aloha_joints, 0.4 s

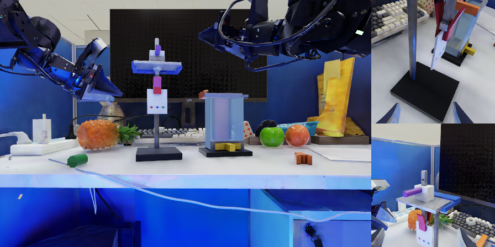R joints 20 96 43 69 -25 5, 415 -73 262, 68 70 23, 72 -70 1, 66. L joints -3 105 68 4 46 16, 475 156 157, 54 -75 -37, -76 -63 16, 46. Camera -38 -13 99, 100 0 -2, 0 -100 -1
[-0.060, 1.828, 1.192, 0.074, 0.804, 0.286, 0.52, 0.356, 1.678, 0.755, 1.205, -0.443, 0.087, 0.75]

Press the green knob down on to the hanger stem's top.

[-0.081, 1.763, 1.147, -0.122, 0.633, 0.270, 0.53, 0.189, 1.654, 0.891, 1.121, -0.808, 0.226, 0.75]
